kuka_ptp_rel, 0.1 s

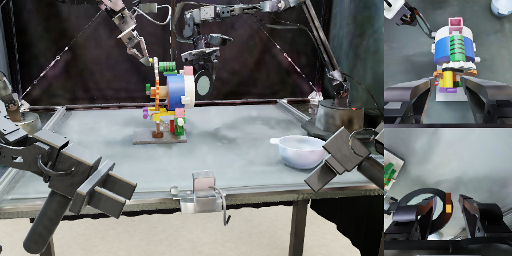R joints -31 28 -21 7 102 -159, 196 -91 151, -26 -22 -94, 63 -78 1, 33. L joints 18 -18 25 -14 51 25, 82 104 227, -1 -57 -82, -100 2 0, 37. Camera -1022 106 369, 95 -11 -30, -12 -99 0

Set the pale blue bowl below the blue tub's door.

R: PTP_REL {A1 -0.08, A2 -0.43, A3 0.10, A4 0.03, A5 -0.09, A6 -0.09}
R: GRIP(37.6)
L: PTP_REL {A1 0.17, A2 -0.13, A3 -0.36, A4 -0.19, A5 0.40, A6 0.25}
L: GRIP(44.3)
